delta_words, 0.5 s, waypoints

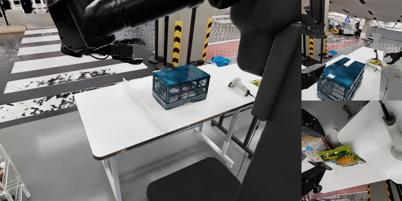R 812 544 1055, 20 68 71, 14 -74 66, 68. L -37 303 887, 71 27 65, -6 94 -33, 63. Camera 660, 0 55 84, 100 -1 0

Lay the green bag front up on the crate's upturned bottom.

R right 24 down 6 near 3 tipnear 1 cw 3 tipleft 2 open 1 L right 0 tipaway 0 open 1
